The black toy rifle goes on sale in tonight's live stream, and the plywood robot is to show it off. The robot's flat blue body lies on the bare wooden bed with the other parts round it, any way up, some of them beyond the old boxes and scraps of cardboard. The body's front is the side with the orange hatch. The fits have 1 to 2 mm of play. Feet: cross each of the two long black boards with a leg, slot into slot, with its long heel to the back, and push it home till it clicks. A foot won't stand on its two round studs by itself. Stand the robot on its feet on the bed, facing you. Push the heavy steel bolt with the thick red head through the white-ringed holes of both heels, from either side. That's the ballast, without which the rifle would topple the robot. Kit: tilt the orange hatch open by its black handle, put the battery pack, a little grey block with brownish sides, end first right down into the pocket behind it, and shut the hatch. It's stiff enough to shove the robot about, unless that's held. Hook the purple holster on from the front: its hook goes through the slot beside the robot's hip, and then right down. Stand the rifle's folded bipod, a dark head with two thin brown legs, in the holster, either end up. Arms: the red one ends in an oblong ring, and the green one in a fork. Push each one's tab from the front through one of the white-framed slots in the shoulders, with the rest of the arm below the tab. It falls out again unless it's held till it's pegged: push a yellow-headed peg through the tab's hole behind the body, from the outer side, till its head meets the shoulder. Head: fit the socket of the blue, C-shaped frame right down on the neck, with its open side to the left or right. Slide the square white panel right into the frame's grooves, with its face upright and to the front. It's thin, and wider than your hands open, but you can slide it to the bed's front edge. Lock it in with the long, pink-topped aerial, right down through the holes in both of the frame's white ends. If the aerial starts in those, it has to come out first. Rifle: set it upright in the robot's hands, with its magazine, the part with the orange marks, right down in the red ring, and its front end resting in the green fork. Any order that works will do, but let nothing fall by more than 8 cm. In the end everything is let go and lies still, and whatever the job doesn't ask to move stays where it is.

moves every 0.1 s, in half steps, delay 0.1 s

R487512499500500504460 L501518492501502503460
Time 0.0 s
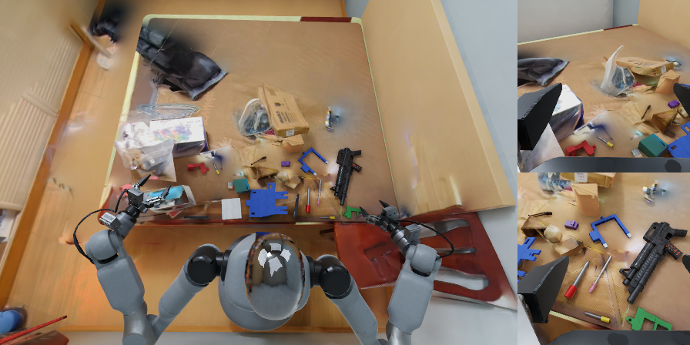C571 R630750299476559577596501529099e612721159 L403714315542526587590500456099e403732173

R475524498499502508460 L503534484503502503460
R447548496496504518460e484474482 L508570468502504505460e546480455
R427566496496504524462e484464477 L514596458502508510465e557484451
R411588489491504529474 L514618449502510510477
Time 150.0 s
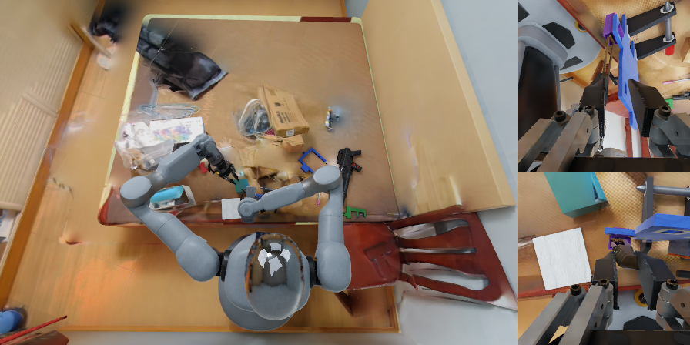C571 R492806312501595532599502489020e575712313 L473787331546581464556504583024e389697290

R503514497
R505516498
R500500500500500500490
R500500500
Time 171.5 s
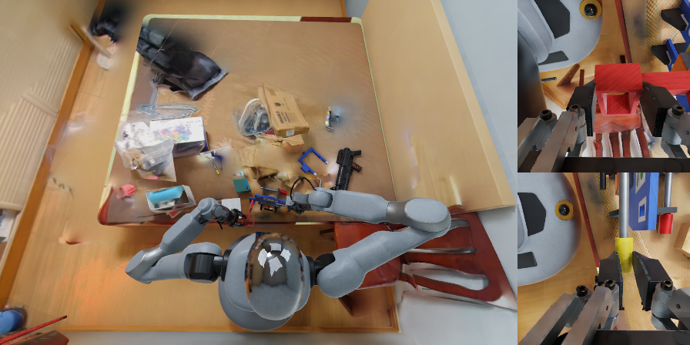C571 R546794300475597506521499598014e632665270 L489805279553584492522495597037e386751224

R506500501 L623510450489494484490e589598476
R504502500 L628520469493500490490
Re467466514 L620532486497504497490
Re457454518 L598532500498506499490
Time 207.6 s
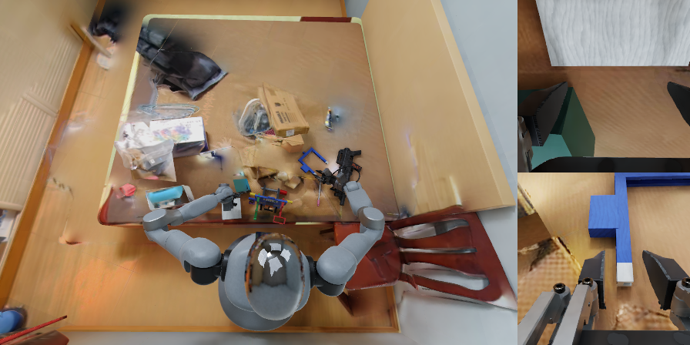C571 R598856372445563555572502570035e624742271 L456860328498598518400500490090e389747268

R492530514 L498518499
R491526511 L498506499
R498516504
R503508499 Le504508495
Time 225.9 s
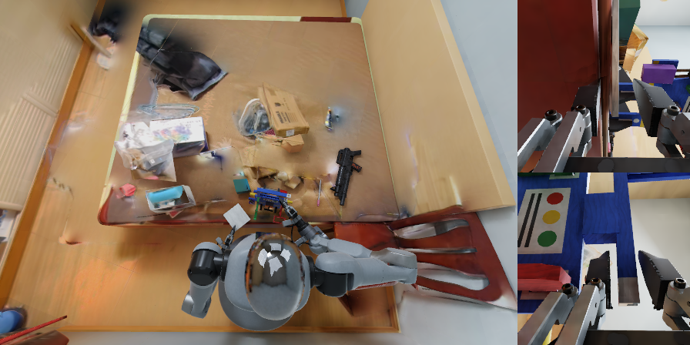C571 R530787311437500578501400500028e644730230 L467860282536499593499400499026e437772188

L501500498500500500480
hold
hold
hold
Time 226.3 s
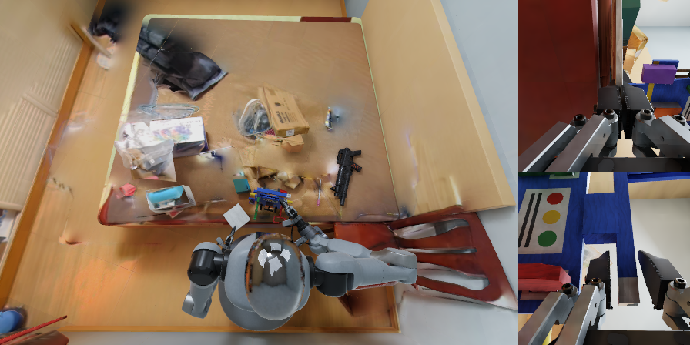C571 R530787311437500578501400500028e644729230 L467860282536499593499400499005e438772187

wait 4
R513500486 L500480500
R523500473 L500462500
R546498457 L489432515507494503496
R559492447 L480410530512490508496
R589476463 L462398555522482519496e483466469
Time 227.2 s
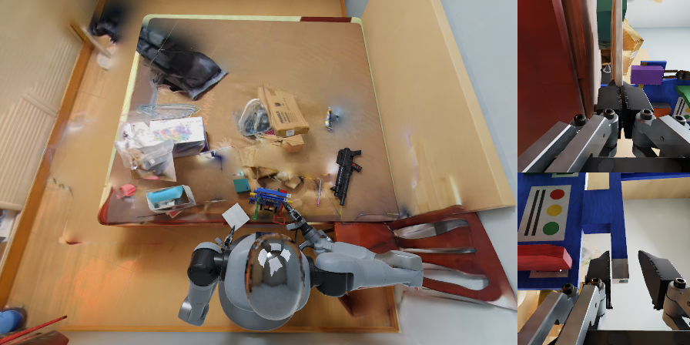C571 R536785306437499578501400499028e646723227 L466852282534499594502400498005e436767182

R607460480 L447392575530474526496e489482484
R605440514509490491500 L454390583532478527496
R589428535517478486500 L458388580532482525496
R557422569529468480500 L469384580531494523496
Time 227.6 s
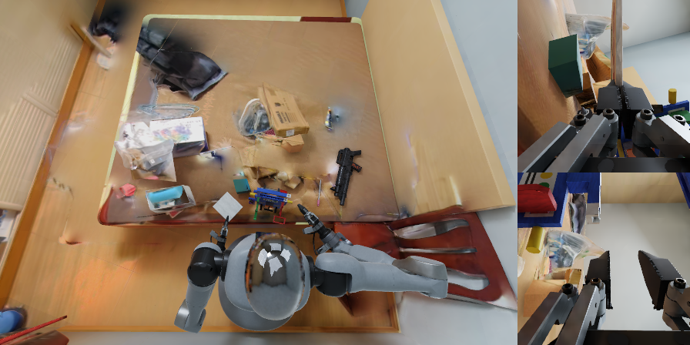C571 R555776303432499574499400497028e650703223 L456831296521485597522404480005e433763178

R526428584533460475500 L484382580529506519496
R502428595536458474500 L499376581529522517496e423496536
R494432598538460473500 L512376576528534517496e409496547
R483434597537460475500 L527378571524544515496
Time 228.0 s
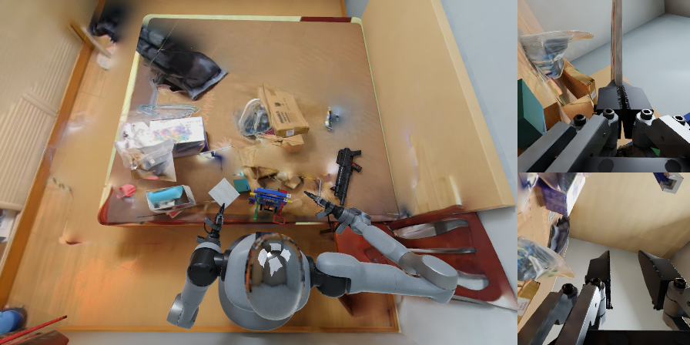C571 R558762317413498549487404473028e650700223 L454808311533470590532414460005e424763183

R481434601537460475500 L536378566523550512496
R479434602537460475500e479614582 L548380565520556513496
R478434604538460478500e465610613 L557386563519558515496
R473432606537462481500 L574398555516558518496
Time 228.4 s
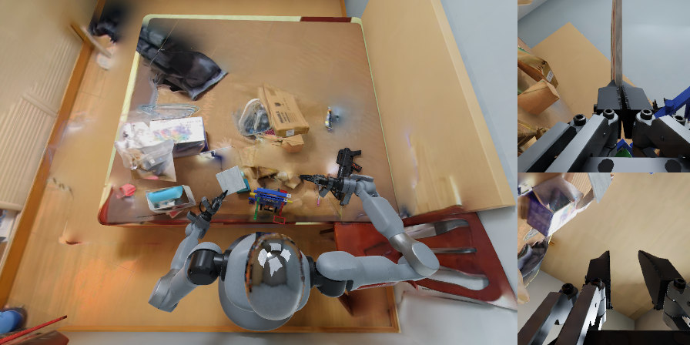C571 R552752334402507518484418446028e647717238 L462785324566464566520424438005e404761200

R466438605534462478500 L583410550513558521496
R451466575524476486500 L599426544511556525496e469508633
R439494547511490494500 L610436543510554526496e489512644
R448518514e489484535 L620448536507552527496
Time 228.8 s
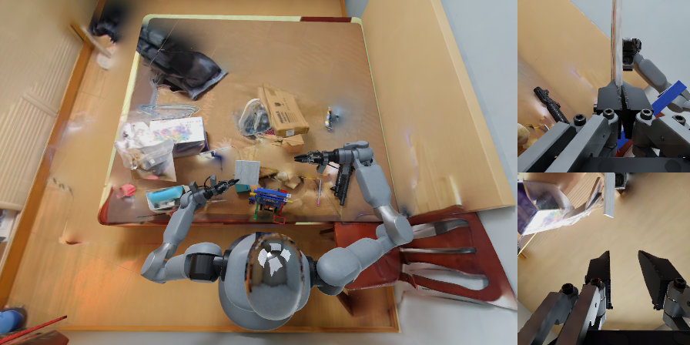C571 R542743350402518498489432427028e637726263 L481769333592474529503431428005e394761227

R460508502e501476518 L619458533506548531496
R484508497 L605466529506540527496
R493506497 L590472525504534521496
R498500499 L563482517502524514496e512470602
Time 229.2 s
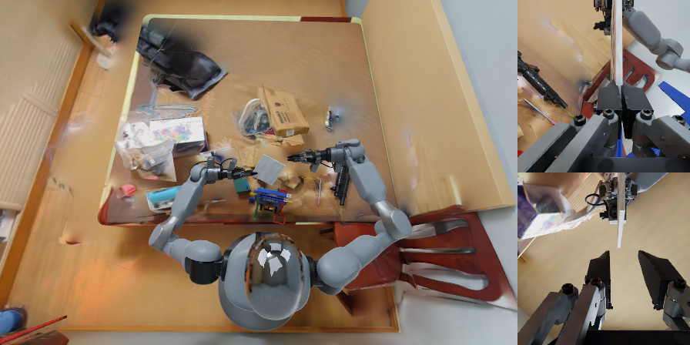C571 R536745351402519497489432427028e636724267 L504762338600493496493433427005e396761255

Re507474503 L542484514502516510496e500462574
Re507474503 L517498510501508507496
L506498505
hold
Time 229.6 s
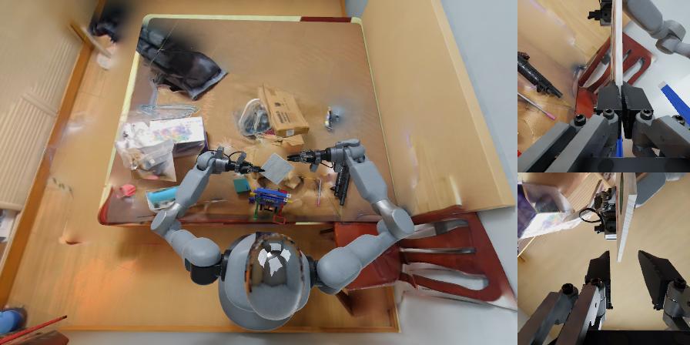C571 R536745351402518497490432427028e637721268 L511760340599499486489433427005e398757269

hold
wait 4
R494502499500496496500
R488504497500492491500
R477504497497486488500
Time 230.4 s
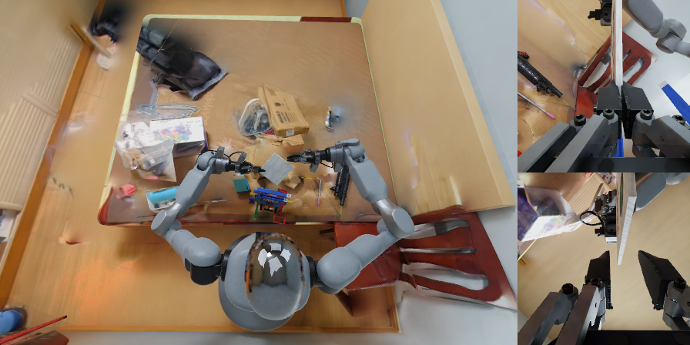C571 R535746351402521495489433427028e636720269 L511760340599499486489433427005e398757269

R472510494496484485500e481462546
R467510496498490490500e488462536
R469514497499496493500
R470516493
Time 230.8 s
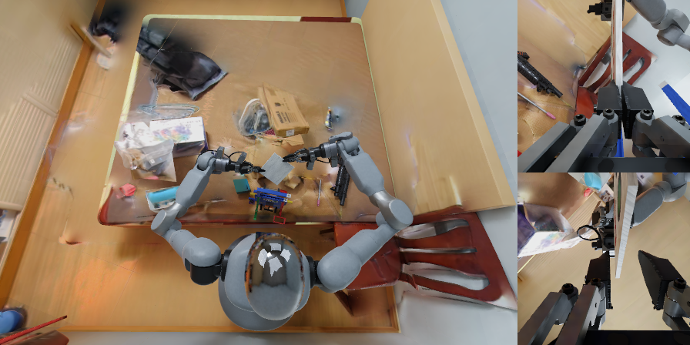C571 R530747350405528487490432427028e633715276 L511760340599499486489433427005e398757269

R470508493
R485504495e499486508
R493502497e500484504
hold
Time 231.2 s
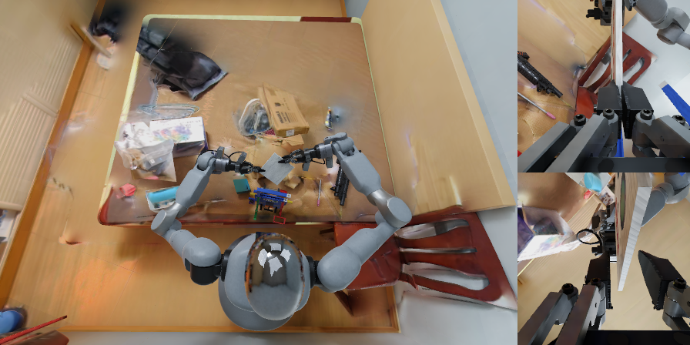C571 R525748349405529486490432427028e633715277 L511760340599499486489433427005e398757269

hold
hold
hold
R500500500500500500472
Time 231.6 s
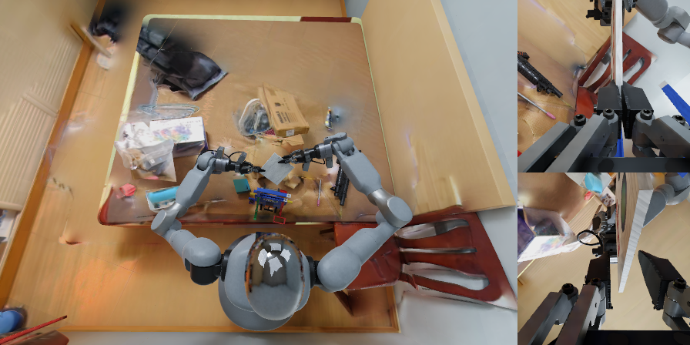C571 R525749349405529486490432427028e633714278 L511760340599499486489433427005e398757269

R500500500500500500472
R500500500500500500483
hold
hold
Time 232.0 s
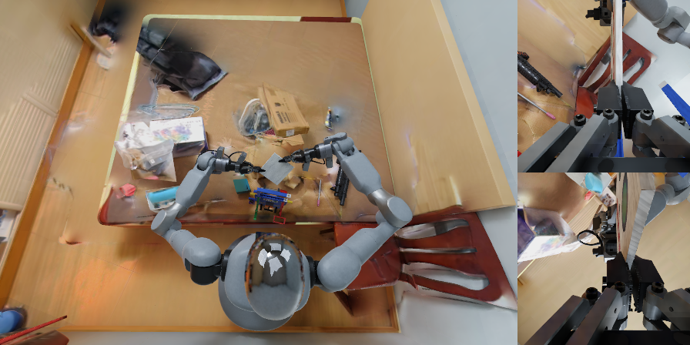C571 R525749349405529486489432427005e633714278 L511760340599499486489433427005e398757269

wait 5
L500500500500500500538
L500500500500500500538
L500500500500500500530
L500500500500500500511
hold
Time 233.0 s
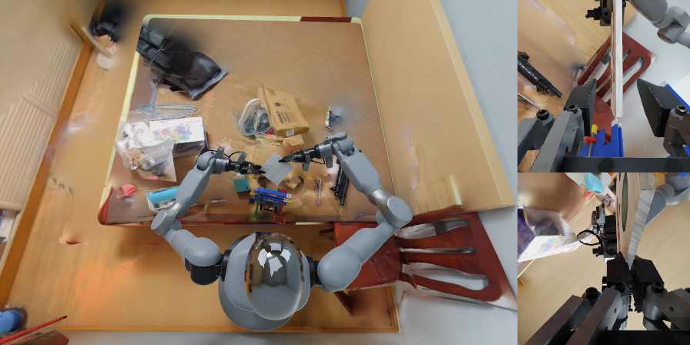C571 R525749349405529486489432427005e633714278 L511760340599499486489433427041e398757269

hold
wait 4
R509496509497508503496 L481500503
R517490516493516506496 L463500505
R536484533484530511496 L439502508
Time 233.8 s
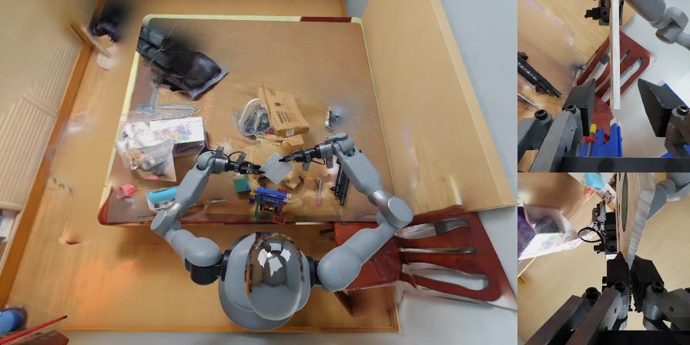C571 R526748350404528489488431429005e634714276 L509760340599499485488433427042e397756269

R546476545477540516496e534492449 L426502509503498499500e456450496
R558488546471548516496e537484437 L443496486523500497500e453450483
R564502539466548511496 L469496458539502496500
R565516522460544511496 L492488435545504492500
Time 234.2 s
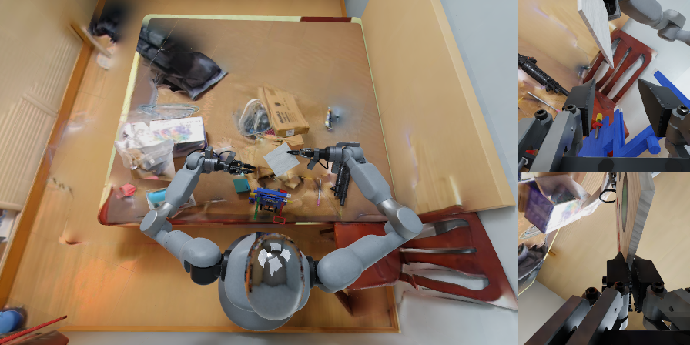C571 R536744360403517516477418448005e640713265 L497759339599499486488442419042e390748266

R564526513456542511496 L494488434547504493500
R561540496452538509496 L494484436547504493500
R558548482450534508496 L494484436547506493500
R555556465447530507496 L495488437544506494500
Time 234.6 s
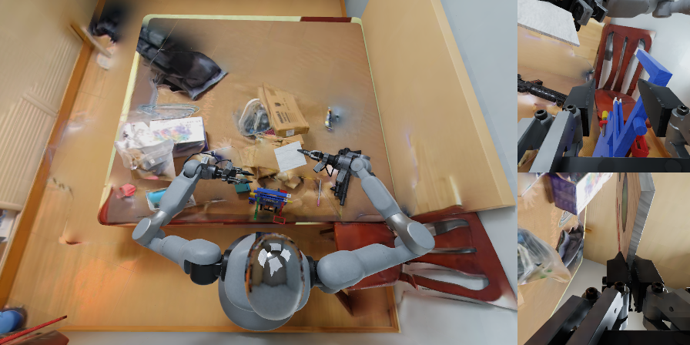C571 R551749364410519540474404487005e646710251 L496757327599499483484474405042e385746257

R550558457445528506496 L498488440543504493500
R543558447444524508496 L514492454528502495500
R541556442443520510496 L530494467516502498500
R541550437443520510496 L538494480507502499500
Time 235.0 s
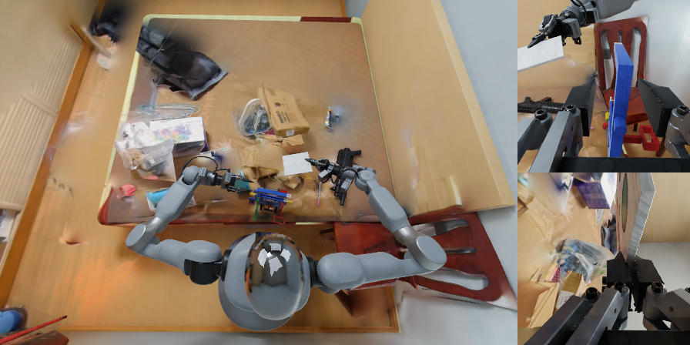C571 R562761355418532547482407531005e649705239 L497755317598500481481500402042e382743251

R538546434443518510496 L539496487
R536542433442518512496 L535500489
R537538436442518512496 L533498490
R538530434442516512496 L518498495
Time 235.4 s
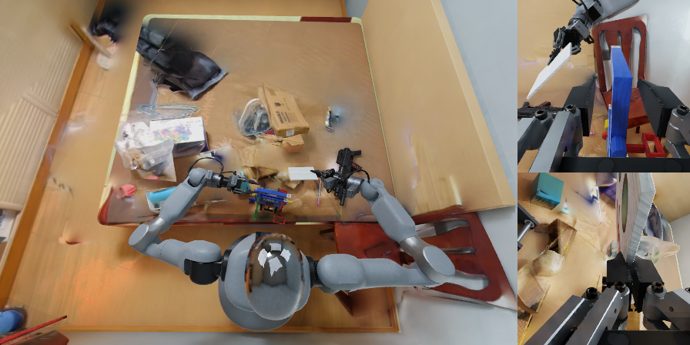C571 R570770342421544542497428570005e650701230 L504755315598500481481502402042e383746252

R537524431442514513496 L506498496
R533520416443514516496
R531522402444514519496 Le494488504
R516524385448510518496 Le494488504
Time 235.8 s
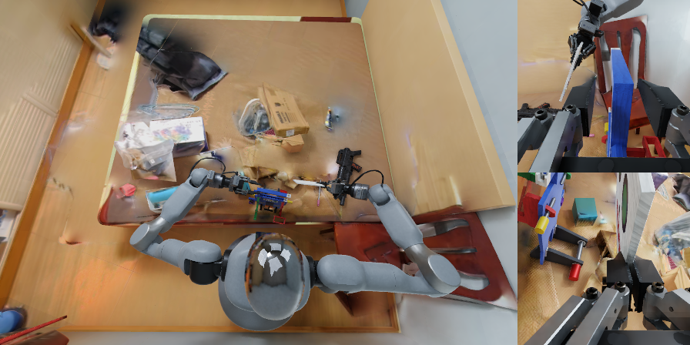C571 R577775326419551530512464593005e650698223 L506754315598499481481502402042e383746252

R505524375453506516496
R488518398465502515496
R476516426475502511496e497476488
R465508465487500505496e501484503
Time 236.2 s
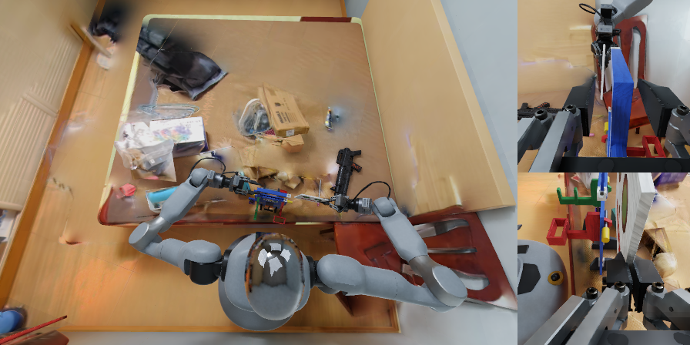C571 R577779305415548519519495598005e649694215 L506755314598500480480502402042e383745253

R465502491
R476496505
R490500498
hold
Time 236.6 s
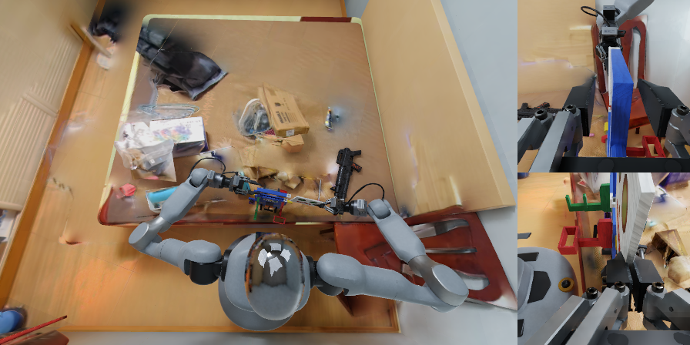C571 R572779302414548517519499598005e649693215 L506754314598500480480502402042e383745253

hold
hold
L500500500500500500460
L500502500500500500460
L500500500500500500471
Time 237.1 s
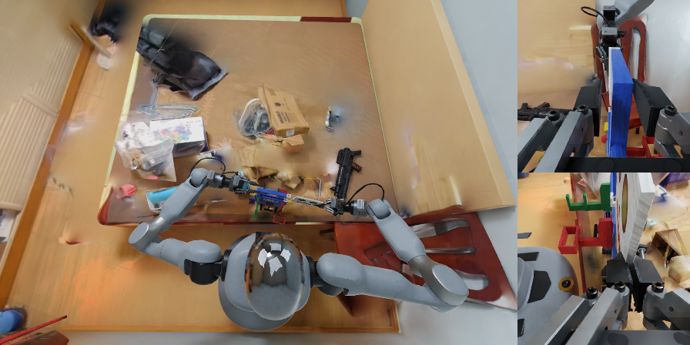C571 R572780302414548517519499598005e649693215 L506754314598500480480502402023e383745253

L500500500500500500485
L500502500500500500485
L500502500500500500485
hold
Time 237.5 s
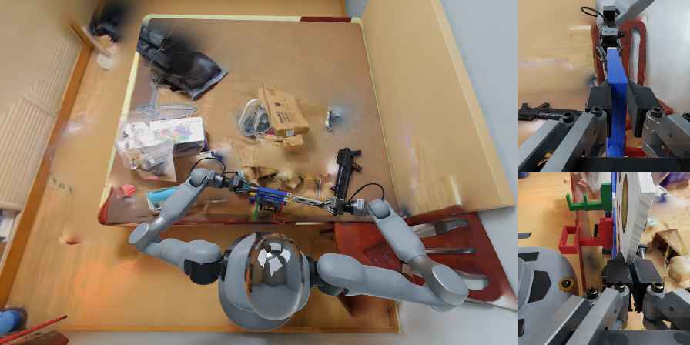C571 R572780302414548517519499598005e649693215 L506754314598500480480502402016e383745253

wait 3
R497500503
R492500503
R490498502
R490498502
R491500505
R491500505
